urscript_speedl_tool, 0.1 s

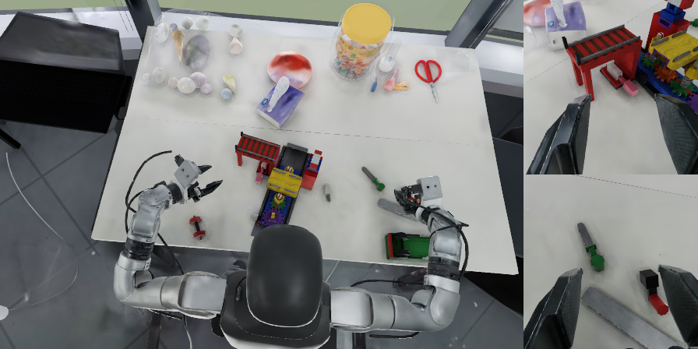R 407 885 330, -15 61 78, 98 -1 20, 56. L -110 835 348, 74 38 56, 61 0 -79, 45. Camera 993, 2 92 39, 100 -2 0

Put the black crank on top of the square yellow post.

speedl(in_tool([-0.088, 0.060, 0.046, -0.13, 0.05, 0.16]), a=5) # right
rq_move(91) # right
speedl(in_tool([0.000, 0.000, 0.000, 0.00, 0.00, 0.00]), a=5) # left
rq_move(118) # left
